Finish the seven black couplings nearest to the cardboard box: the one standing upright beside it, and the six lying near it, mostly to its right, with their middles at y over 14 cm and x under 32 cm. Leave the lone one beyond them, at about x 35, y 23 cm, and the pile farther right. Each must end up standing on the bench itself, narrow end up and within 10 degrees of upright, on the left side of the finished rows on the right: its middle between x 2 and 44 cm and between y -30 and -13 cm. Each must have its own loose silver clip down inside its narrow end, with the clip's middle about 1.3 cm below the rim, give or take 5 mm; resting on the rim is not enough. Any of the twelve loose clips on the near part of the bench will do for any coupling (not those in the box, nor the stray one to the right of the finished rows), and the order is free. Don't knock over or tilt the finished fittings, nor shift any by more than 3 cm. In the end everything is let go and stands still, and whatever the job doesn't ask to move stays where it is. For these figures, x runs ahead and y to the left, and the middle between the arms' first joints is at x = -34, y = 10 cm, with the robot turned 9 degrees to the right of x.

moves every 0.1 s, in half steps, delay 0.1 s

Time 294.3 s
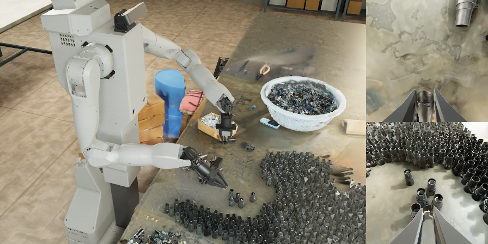C535 R554809571578544456451499413014e406793615 L561818663498598479400500509023e507750767

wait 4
R507504503503500499500
R517510506
R523512507503502499500
R522516508
R522514510504500500500
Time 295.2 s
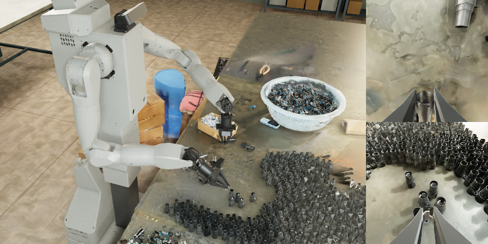C535 R557810571578544456450501413014e408793615 L561818663498598479400500509023e507751767

R522514508
R522516504e518498486
R519514501e518498481
R511510498
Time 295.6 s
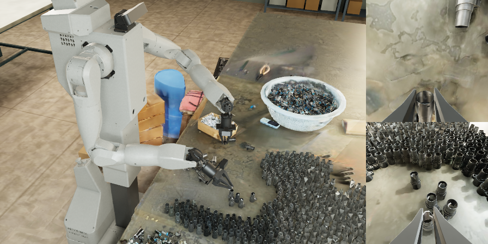C535 R562812574579544457451503413014e412793616 L561818663498598479400500509023e507751767

R508508490
R508508495
R509506499
R508506501
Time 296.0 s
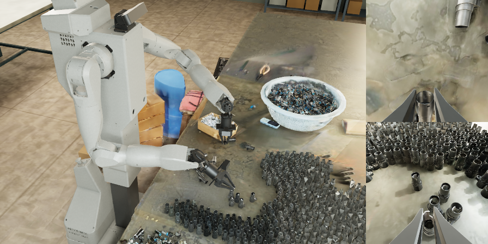C535 R564813573579544457451503413014e413793614 L561818663498598479400500509023e507751767

R506506500e507498488
R506506500e506498485
R506508502
R503510497
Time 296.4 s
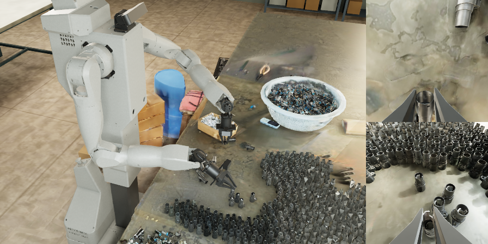C535 R565814574579544457451503413014e415792613 L561818663498598479400500509023e507751767

R501510498
R500508500
hold
hold
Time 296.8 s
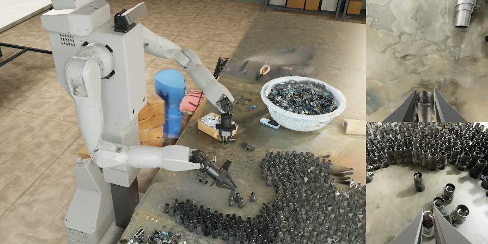C535 R565815573579544457451503413014e415792612 L561818663498598479400500509023e507751766

hold
R496508499 L513496483496496499500
R494514500498502499500 L526492465493494497500
R493512502497502497500 L538496444489490496500
R493510502496500494500 L544500435488488498500
R495510502496500494500 L536502445490488498500
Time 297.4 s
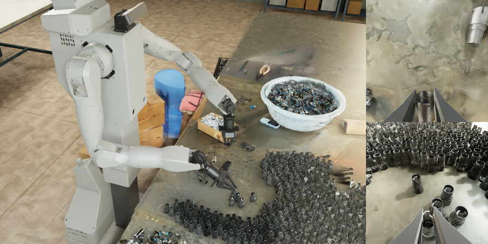C535 R566815573579541455450503414014e415792612 L566818656502597475400503505023e508753762

R493512502495500496500 L533506446489488500500
R493510502493500495500 L537506441489488502500
R493510502495498496500 L538506444491488501500
R493510502495498496500 L532506444491488501500
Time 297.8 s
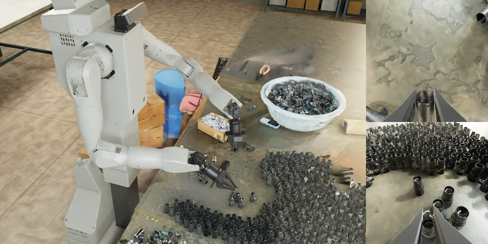C535 R566815573581536454450503413014e414793612 L574819646504595469400503495023e509758751

R494508500493500495500 L530504449490490503500
R493510502493500495500 L530502456490490503500
R494510504495500496500 L525506467495492502500
R493510502497500497500 L521506474496494500500
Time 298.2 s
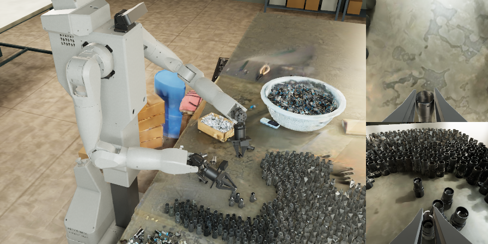C535 R566814573583530453450502413014e412793611 L579821637505593464401501488023e509762742

R494510500497500497500 L517504477
R494512500 L514502480496496500500
R493512502498500499500 L511500487
R495510502 L507504492
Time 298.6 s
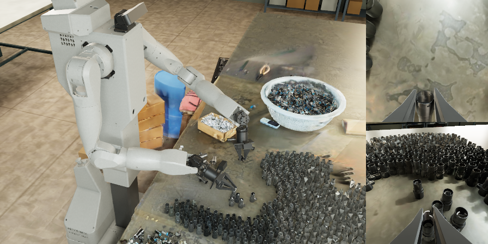C535 R565814573584526452450502413014e412793611 L581822633505593463401500485023e510763737

R495512502e495500492 L503512497
R495510502e495500490 L504514500
R496510500 L504514500
R496508499501500503514 L503508499
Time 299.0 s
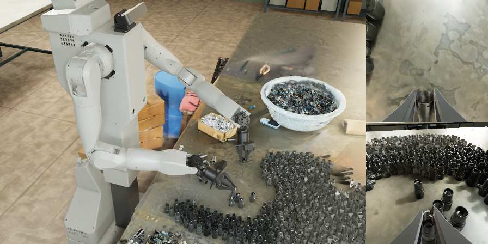C535 R565814574584525452450501413014e411793610 L582824633506592462401500485023e510763736

R498508499501500503513 L504504501
R497508501499500502508 L504500501
R499506502
R499506502 L503500503
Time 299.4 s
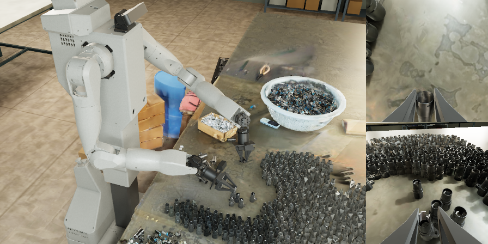C535 R565814573584525452450501413026e411793610 L583824632506592462401500485023e510764735

R499506502 L503502503
R499506502 L501502503500500500514
R499504502 L499502502500500500514
R498506499 L500500500500500500510
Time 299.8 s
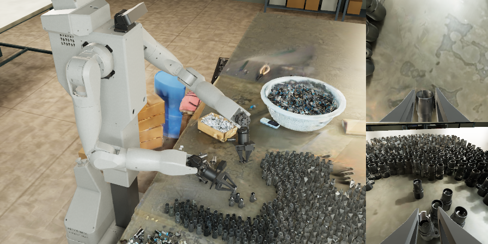C535 R565814573584525452450501413026e411793610 L583824632506592462401500485031e510764735

R498504499
R498504499
R498504499
R498504499
hold
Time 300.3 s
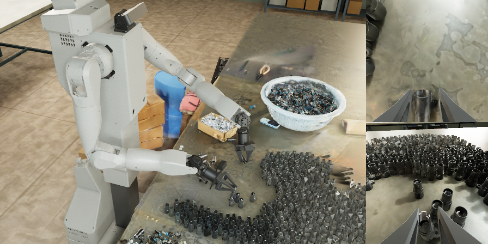C535 R565814573584525452450501413026e411793610 L583824632506592462401500485036e509764735

R498504499
R498504499
R498504499
R498504499
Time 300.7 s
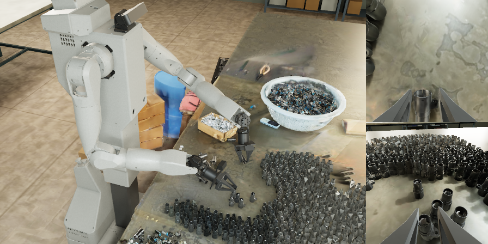C535 R565814573584525452450501413026e411793610 L583824632506592462401500485036e510764735

R498504499
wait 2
R498504499
hold
R498504499
R498504499
R498504499
R492494503 L498478510
R486486508 L497456520
R473466515 L494464538
R464444523 L500486556496498499500
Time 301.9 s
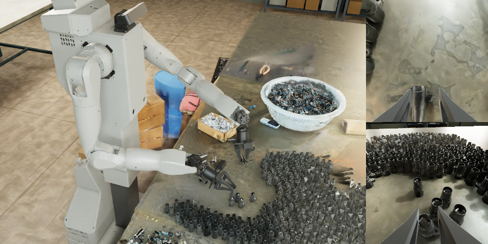C535 R563814574583527452450500413026e409793610 L581820633506592461401500486036e509763738

R469424525497492490500 L499500564496498499495
R483408523492484482500 L487516568497498501495
R491414512486476475500 L488514543502540484500
R493424502483472472500 L491508514505582463500
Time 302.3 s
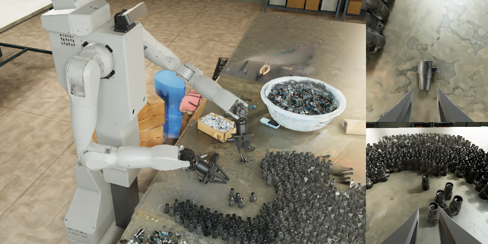C535 R557808581588526459458499409026e401793608 L581819644506591458401502489032e508761748

R493432502480470473500 L509492505510600452500
R490438505481470476500 L529470502503592452500
R495450507488480481500 L526470504502558467500
R495446509486480480500 L516484508506560468500
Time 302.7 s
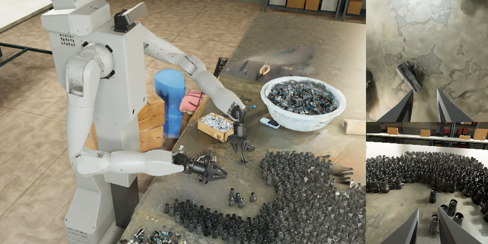C535 R555802582596512476476494403026e394791596 L580820644506591458417528548032e513753753

R494440517483472477500 L502498505507584460500
R488442525481466476500 L499504504509600454500
R484444513479468475500e480482445 L507492503507598453500e518474504
R483446521479466477500 L515486506508598452500e518474504
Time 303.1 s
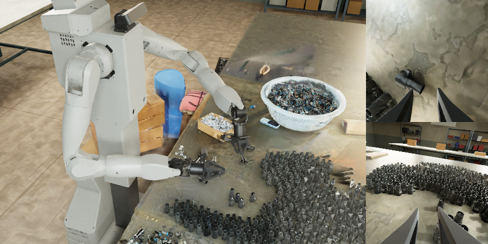C535 R553797586600500495495486401026e390789586 L579821645505591459468541585032e517747755

R482450525479466477500 L515486501505598453500
R480454529479466477500 L509490504506598455500
R481456527476466478500 L505494504509598454500
R483456528476466478500 L506494507510604450500
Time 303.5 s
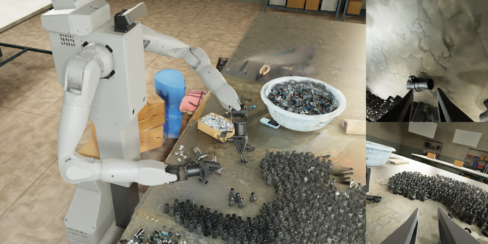C535 R548794591598491519516474405026e387785577 L580819643506590457539538584032e520742756

R485452529476466478500 L508494507510616444500e550412498
R485456529476466478500 L507492509513630438500e556400493
R482460530475466480500 L509488510515644433500e557396490
R482462532475466480500 L510486512513616447500e543420493
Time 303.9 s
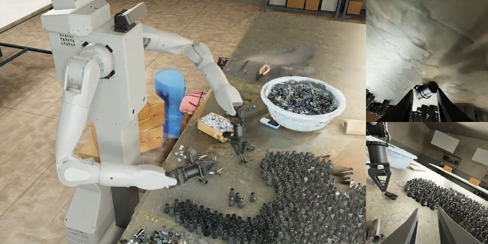C535 R543793596590488542533458416026e387781567 L579821643507590456581521555032e525735756

R482460532475466480500 L507488515512588462500e530442494
R482462532475466482500 L504490517511560476500e519462496
R482464532475466482500 L507494511507530488500e509482499
R480466531473466481500 L508494501501506496500
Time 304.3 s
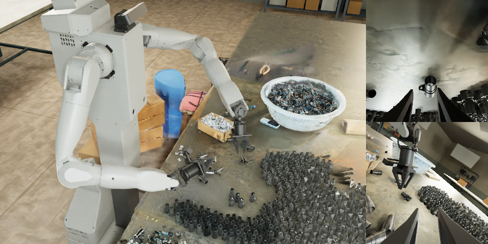C535 R538792602578491562547443433026e389777560 L580819645506591458599501516032e529727755

R481468533473466481500
R481468533473466481500
R481468533472466483500
R479466533472466483500
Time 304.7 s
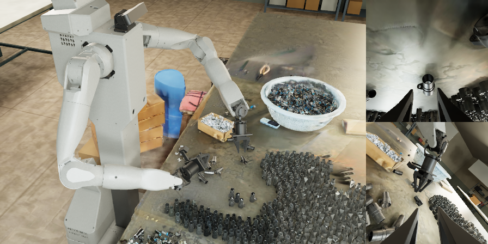C535 R534792607562499578555430455026e393773554 L581819645506591459599500514032e529726755

R479466533472466483500
R478466535470466482500
R478468536470468482500
R478468536470468482500
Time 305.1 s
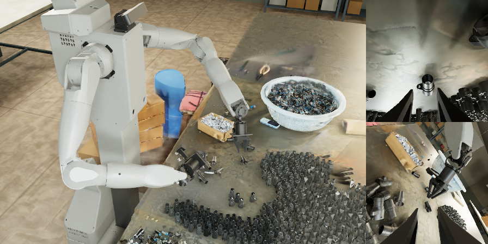C535 R529793612545513588558421482026e398769548 L581819645506591459599500515032e529726755

R478470536470466484500
R478470536470468484500
R478468535470468482500
R476470536470468482500
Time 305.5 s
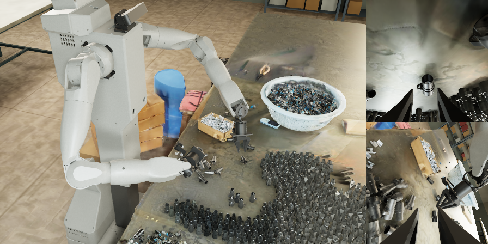C535 R524793618529530591555417510026e403766545 L581819645506591459599500515032e529726755

R476474536468468484500
R478474536470470484500e538470472
R478474535468470484500e543468471
R481474527466470483500
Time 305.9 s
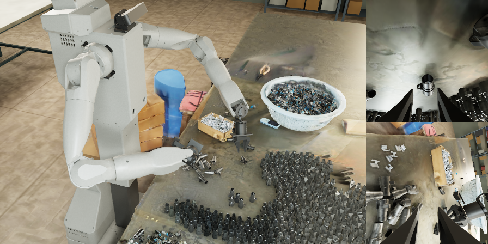C535 R519794624515549586547420537026e408763541 L581819645506591459599500515032e529726755

R486470527466472483500
R481476533468472484500
R478482536467472485500
R479482539467472485500e547478490
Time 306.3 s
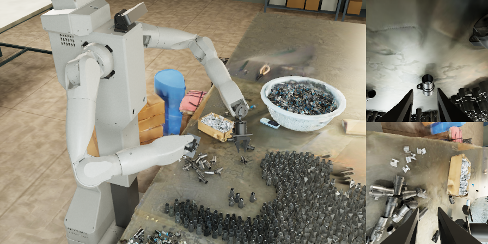C535 R514794627505568573535430562026e414759539 L581819645506591459599500515032e529726755

R481480538468472484500e551476489
R486478531467472481500
R489480528467474481500
R485488535468474484500
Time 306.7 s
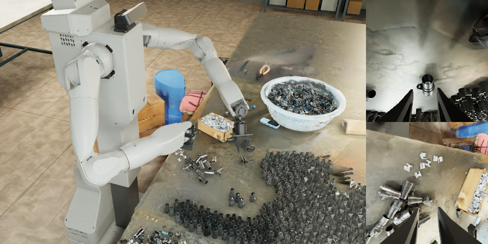C535 R510796631500584555521446582026e422757538 L581819645506591459599500515032e529726755

R481492540468474484500e552490509
R485494535468474482500e555488508
R492492527467474481500
R500494523467476481500
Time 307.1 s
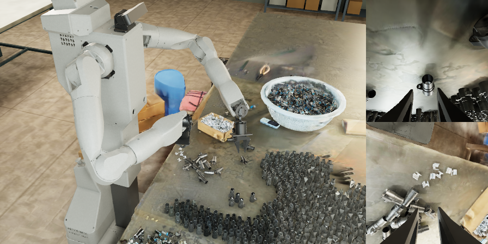C535 R505800636499594533506467594026e430756541 L581819645506591459599500515032e529726755

R493502529468476482500
R491508531468474482500e560486516
R495508526468476484500e568474513
R503510520468478482500
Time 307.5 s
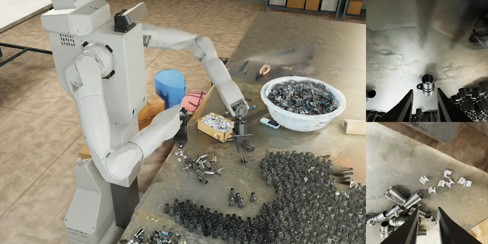C535 R501807639502599510493490599026e438757545 L581819645506591459599500515032e529726755

R516508521475482480500
R505524527490486488500e539488515
R493536525497490497500e530484505
R509514510500494496500
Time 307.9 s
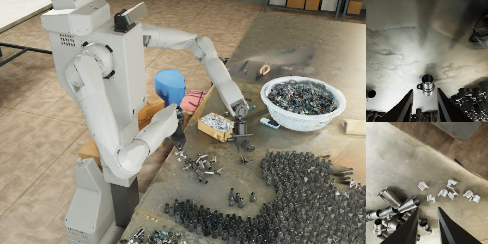C535 R499814643508600497485504599026e445756548 L581819645506591459599500515032e529726755

R533496504499496491500
R515504510502494494500
R506502513501492496500
R505500510501492496500e510494502
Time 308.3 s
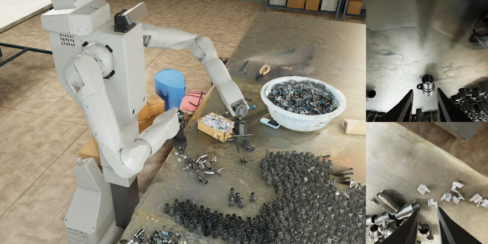C535 R503818642510599496486505599026e447755549 L581819645506591459599500515032e529726755

R507500511501492496500e510494502
R507500509500492496500
R514490508500494494500
R509490510501494496500
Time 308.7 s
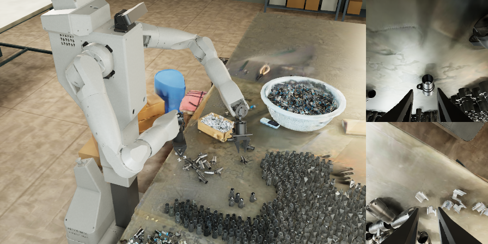C535 R502822642510599496485506599026e447756549 L581819645506591459599500515032e529726755

R509494510501494496500
R509498510501492496500
R507494511501492496500
R505488510501492496500
